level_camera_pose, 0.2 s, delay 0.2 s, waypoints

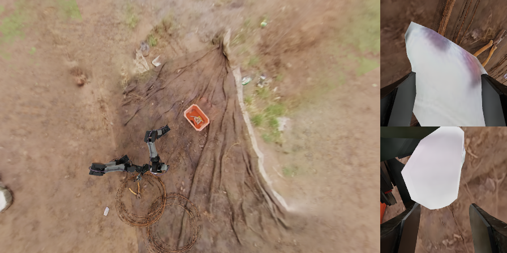R -440 1285 -214, 91 31 -27, -41 79 -46, 51. L -376 1303 -240, 4 79 -61, -13 -60 -79, 63. Camera 1497, 0 98 20, 100 0 0
R390821197591531473459579454051 L406826190504579439487440421063

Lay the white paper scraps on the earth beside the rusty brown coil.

R400823194592529473461580454052 L406826190505580440488441421023
